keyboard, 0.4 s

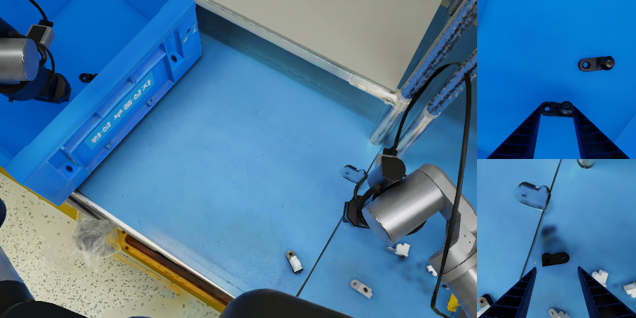R 252 1086 179, 2 99 14, 99 0 -15, 59. L -377 1095 440, 4 98 22, 98 0 -19, 45. Camera 1132, 0 96 27, 100 0 0

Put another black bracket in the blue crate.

R> f18 L> d1 x45
